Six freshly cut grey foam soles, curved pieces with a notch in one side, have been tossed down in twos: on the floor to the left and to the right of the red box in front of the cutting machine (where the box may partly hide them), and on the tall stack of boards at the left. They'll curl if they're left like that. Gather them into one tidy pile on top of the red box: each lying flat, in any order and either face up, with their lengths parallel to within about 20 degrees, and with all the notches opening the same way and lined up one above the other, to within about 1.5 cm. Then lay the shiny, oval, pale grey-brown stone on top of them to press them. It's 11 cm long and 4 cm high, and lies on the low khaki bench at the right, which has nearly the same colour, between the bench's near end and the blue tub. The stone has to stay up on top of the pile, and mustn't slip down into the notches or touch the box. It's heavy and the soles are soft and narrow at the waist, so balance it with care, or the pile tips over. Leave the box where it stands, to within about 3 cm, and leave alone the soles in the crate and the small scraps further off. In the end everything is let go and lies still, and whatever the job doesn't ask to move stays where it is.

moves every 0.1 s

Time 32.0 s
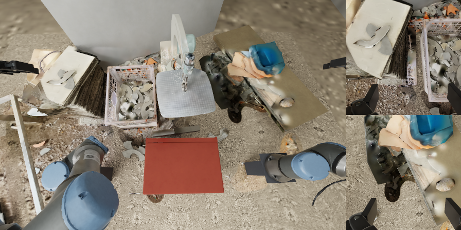C568 R670614348499588547600500502088 L363613337497587549600500506088

L493507506498506503471
L486514512496511506471
L473527523493522511471
L466534529491528513487
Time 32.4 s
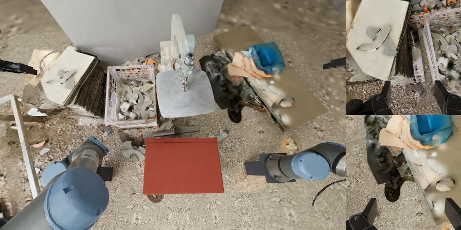C568 R670614348499588547600500502088 L357618342497590544599509489059

L460540535489534514500
L459540536488534514500
L458540537489535513500
L458541537489536512500
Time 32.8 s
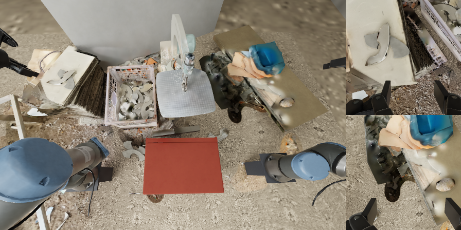C568 R670614348499588547600500502088 L342633355498595532582520447058

L458540537489537510500
L458541537488537509500
L458541536489537508500
L459541536489537507500
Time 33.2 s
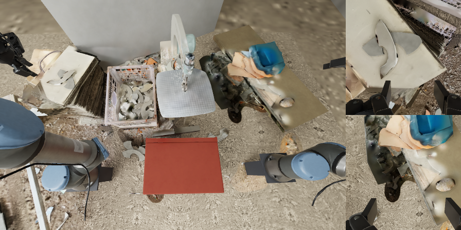C568 R670614348499588547600500502088 L327648367499598518547517413058

L459540536490538505500
L458541537489538504500
L461538534490535502500
L465535531490532502500
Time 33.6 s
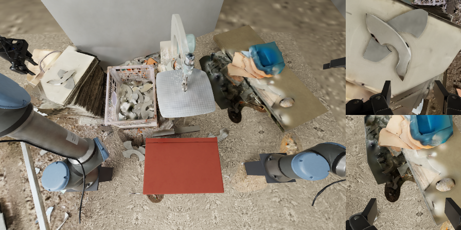C568 R670614348499588547600500502088 L312662380500600506503506400058

L474526523493524501500
L481521517495518500500
L491510509498509500500
L496505504499504500500
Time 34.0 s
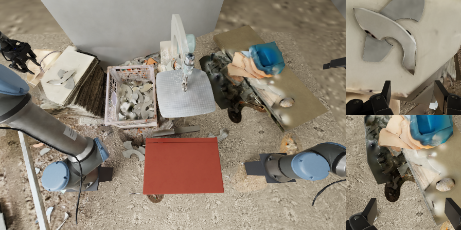C568 R670614348499588547600500502088 L306668385500600500483500401058

hold
hold
hold
L503511500
L505522499500501500500
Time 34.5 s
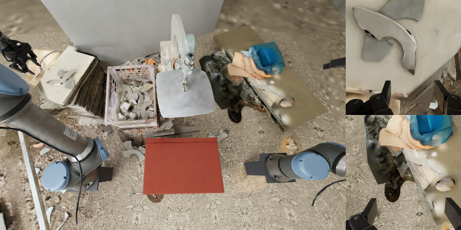C568 R670614348499588547600500502088 L306670385500600500483500402058

L510541497500502500500
L511551496499503499500
L511554496
L508548498
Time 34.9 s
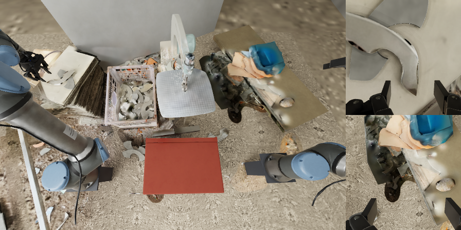C568 R670614348499588547600500502088 L309686384500600500480500402058

L505537499
L503530500
L501521500
L501517500
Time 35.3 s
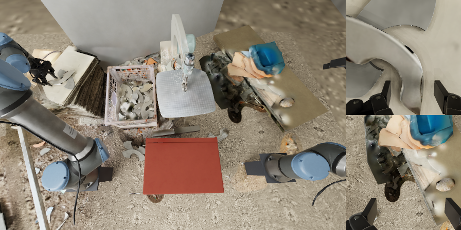C568 R670614348499588547600500502088 L310696384500600500480500402058

L501509500
L501505500
hold
hold
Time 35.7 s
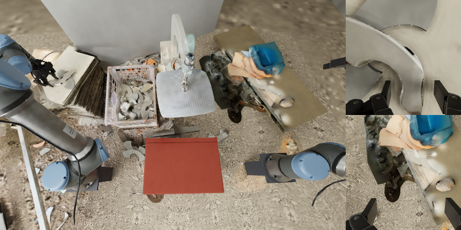C568 R670614348499588547600500502088 L310698384500600500480500402058

L500501500500501500460
L500501500500501500460
L500501500500501500460
L500501500500500500460
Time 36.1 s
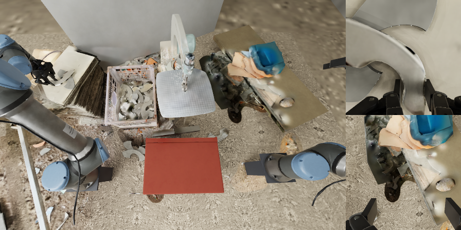C568 R670614348499588547600500502088 L310698384500600500479500402033

L500500500500500500468
L500500500500500500468
L500495500500500500468
L500490500
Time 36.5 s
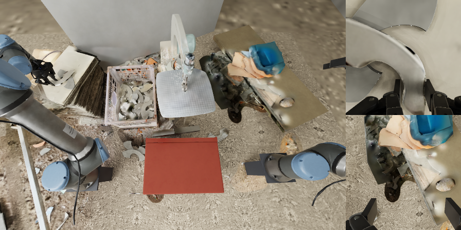C568 R670614348499588547600500502088 L310698384500600499479499402033

L500479500
L499470502
L499457502
L499450502
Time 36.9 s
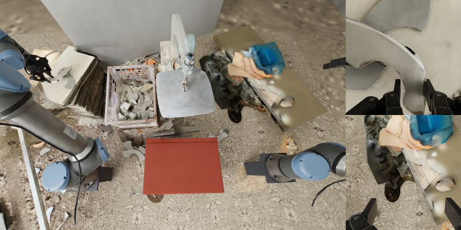C568 R670614348499588547600500502088 L311687384501600499479499402033

L500453501
L500463501
L500480500
L499490501
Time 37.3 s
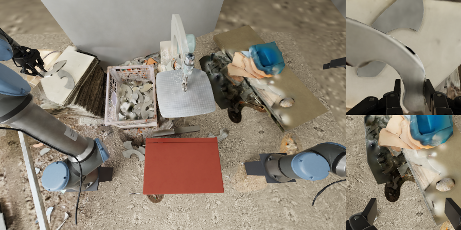C568 R670614348499588547600500502088 L311676384501600499479499402033

L499497500
L499498500
L499498500
L499498500
L499498500
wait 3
L512500492500498500490
L523501483501497500490
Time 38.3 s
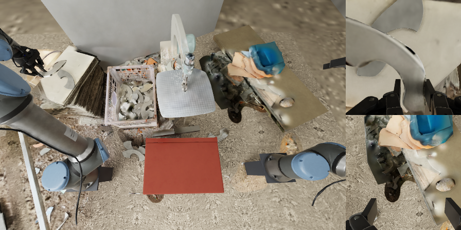C568 R670614348499588547600500502088 L312676383500600500481500402033

L544504468501494500490
L555505461500493499490
L565506454500491499490
L565506454500491499490
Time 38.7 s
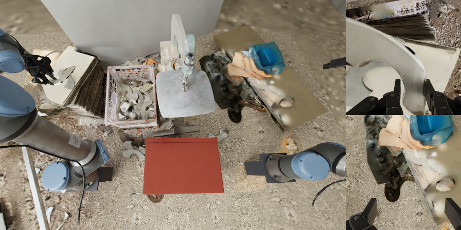C568 R670614348499588547600500502088 L331677369501600500490500401033

L566507452501491500490
L566506453500491499490
L566506452500491499490
L566506453500491499490
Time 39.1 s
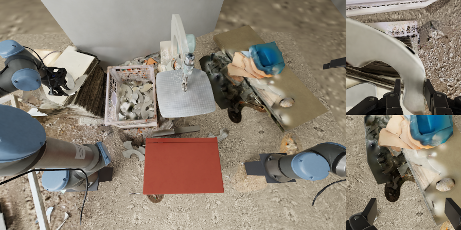C568 R670614348499588547600500502088 L355679352502600501501501400033

L566507452500491499490
L566506453500491499490
L565506452500490499490
L566506452500491499490
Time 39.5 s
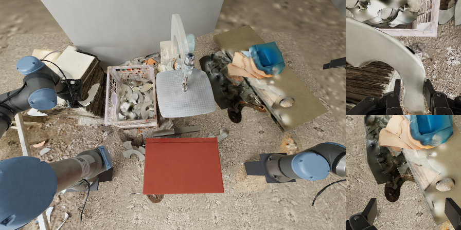C568 R670614348499588547600500502088 L378681335502600501513501401033

L565507451500491499490
L566507452500491499490
L566507451500490499490
L566507452500491499490
